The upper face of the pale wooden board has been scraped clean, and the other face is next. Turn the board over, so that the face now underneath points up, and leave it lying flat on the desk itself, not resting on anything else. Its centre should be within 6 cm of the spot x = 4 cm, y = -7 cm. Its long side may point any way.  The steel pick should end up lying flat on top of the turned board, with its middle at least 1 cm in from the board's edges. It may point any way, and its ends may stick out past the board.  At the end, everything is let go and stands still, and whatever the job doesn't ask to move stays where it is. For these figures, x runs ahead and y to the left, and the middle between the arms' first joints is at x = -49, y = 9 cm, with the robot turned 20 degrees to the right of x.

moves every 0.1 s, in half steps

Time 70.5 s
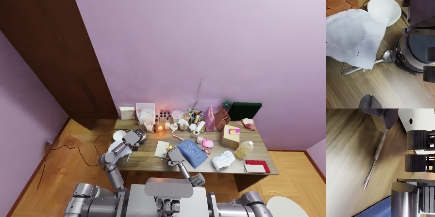C547 R512792379479594525493524403023e562749264 L439755389482597486509516598078e428752296

R502518498
R500512500
R498512500e516510507
R498510500e522512507
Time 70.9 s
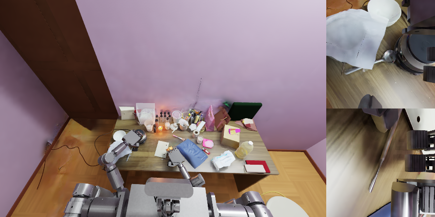C547 R512795379478594526493525403024e563750265 L439755389482597486509516598078e428752296

R500512500
R502510500
R500508500
R500510500
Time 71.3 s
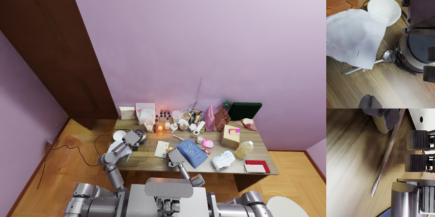C547 R512796379477594526493525403022e565750266 L439755389482597486509516598078e428752296

R500510500e516510507
R502508500e520512505
R502510498500500500496
R502510500
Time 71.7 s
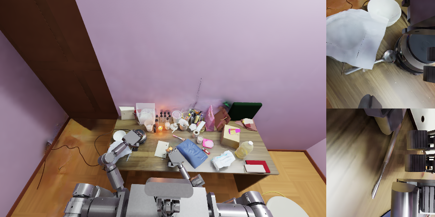C547 R512797379477593527493526404017e567751268 L439755389482597486509516598078e428752296

R502508500500500498494
R502506500
R502506500498502500495e514508503
R500506500e516508505
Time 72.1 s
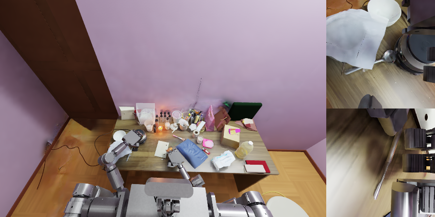C547 R512798379478594527492526404008e568752268 L439755389482597486509516598078e428752296

R500506500
R502504500
R502506500500500498492
R500506500500500498492
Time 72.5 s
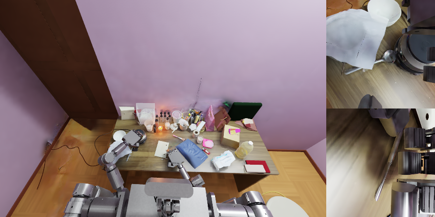C547 R512799380477594527492526404000e569752269 L439755389482597486509516598078e428752296

R500504500
Re510504501
R502504498e510504501
R502504498
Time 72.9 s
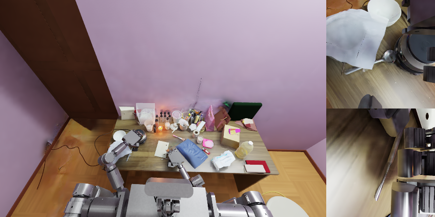C547 R512799380478594527492526404000e570753269 L439755389482597486509516598078e428752296

R502490500
R502480498
R502486498
R500482500
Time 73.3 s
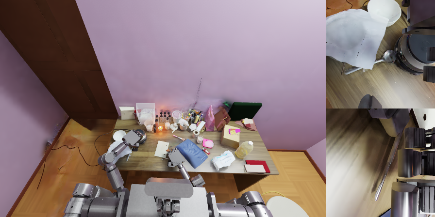C547 R512797379479594526492525403000e571753267 L439755389482597486509516598078e428752296

R500476500
R500480500
R500482504
R498478508
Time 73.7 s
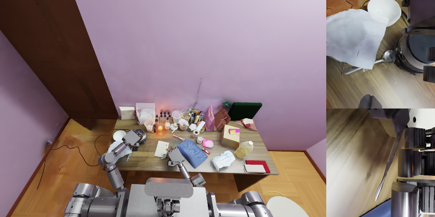C547 R512792380479594526492525403000e572754266 L439755389482597486509516598078e428752296

R499474510
R501478510e514506507
R501478510
R499476512
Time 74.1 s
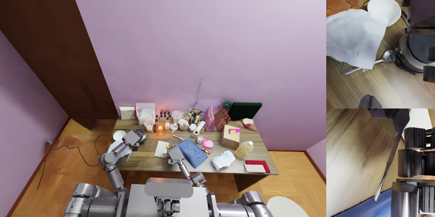C547 R512788382479594526492524403000e574755267 L439755389482597486509516598078e428752296

R499474514
R499476512
R498484508
R500494504
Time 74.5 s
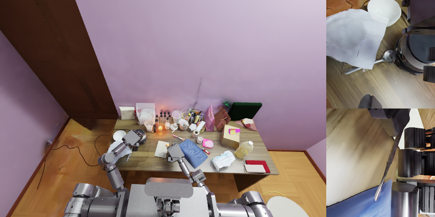C547 R512784384479594526492525403000e574755269 L439755389482597486509516598078e428752296

hold
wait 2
R490502506500498500500
R479504511498496500500
R475504513
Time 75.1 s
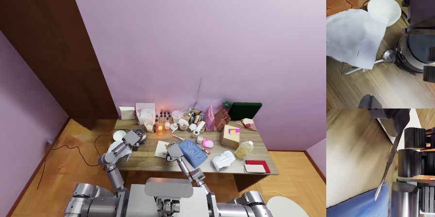C547 R509784385479595525494524403000e574755272 L439755389482597486509516598078e428752296

R477504515498496500500
R477504515
R477504515498496500500
R475504513498496500500
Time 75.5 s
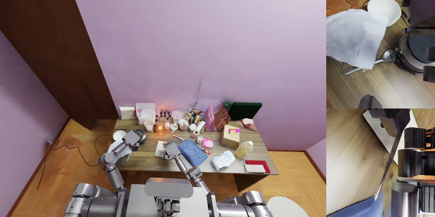C547 R504785388478595522497522403000e571753277 L439755389482597486509516598078e428752296

R483504513
R481504513500496500500
R479508513498496500500
R477508515498496498500
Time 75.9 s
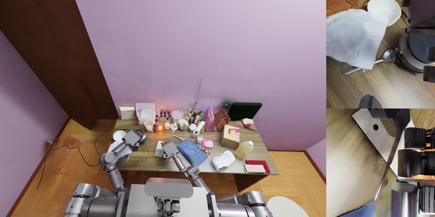C547 R500787391478595521499521402000e569750282 L439755389482597486509516598078e428752296

R477508513
R477508513498496500500
R477508513e496484534
R489514511
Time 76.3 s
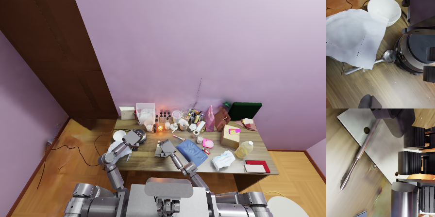C547 R496789394478596519501520402000e567747288 L439755389482597486509516598078e428752296

R494524502
R500500500
R500500500
R500506500
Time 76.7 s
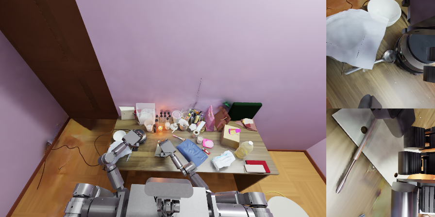C547 R495791394477595519501520402000e566746290 L439755389482597486509516598078e428752296

R500506500
hold
hold
hold
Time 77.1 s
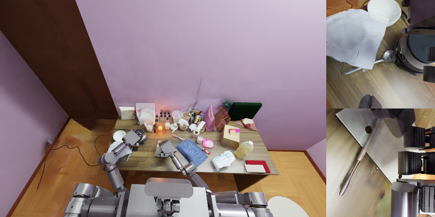C547 R495791394477595519501520402000e566746289 L439755389482597486509516598078e428752296

hold
R506500494502502500514
R511500487504504500509
R513502483504506500512
R513502485504506502507
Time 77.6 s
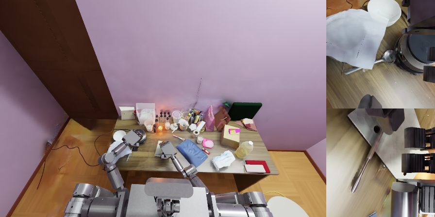C547 R498792391478595522498522403012e566747285 L439755389482597486509516598078e428752296

R513502485504506502512
R513500485504506500509
R505508490
R502516496e511502511
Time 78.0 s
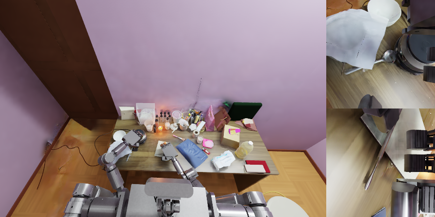C547 R500793389479594525495525403021e565748282 L439755389482597486509516598078e428752296

R500514500e515504517
R500510502
R500508500
R500510500
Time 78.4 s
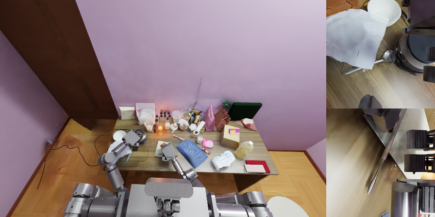C547 R499795389478594525495525403021e567748284 L439755389482597486509516598078e428752296

R500510500
R500508500
R500506500
R500508500
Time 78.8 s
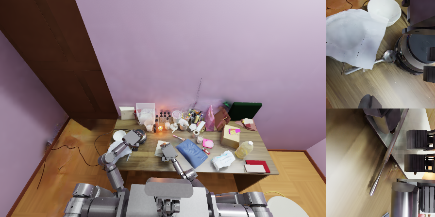C547 R499795390478594526495525403019e567747286 L439755389482597486509516598078e428752296

R500508500500500500496
R502508500
R502506500
R500506500
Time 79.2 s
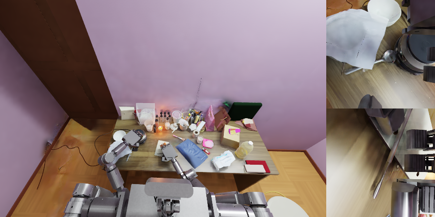C547 R499796390477594526495526403015e567747288 L439755389482597486509516598078e428752296

R500506500500500500493
R502506500500500500494
R502506500
R500504500
